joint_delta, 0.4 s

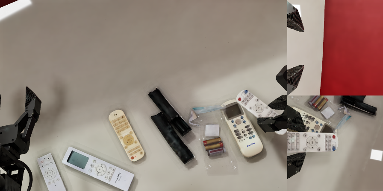R joints 31 -43 -11 -117 -22 56 30, 274 -373 72, 30 27 -91, 44 -89 -12, 44. L joints 6 14 -3 -101 23 22 -8, 543 187 176, 89 -30 -34, -23 -94 24, 72. Camera 154 16 1181, 25 -10 -96, -38 -92 0

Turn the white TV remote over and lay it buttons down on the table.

R446525495507434554542456 L538542501444637558501501
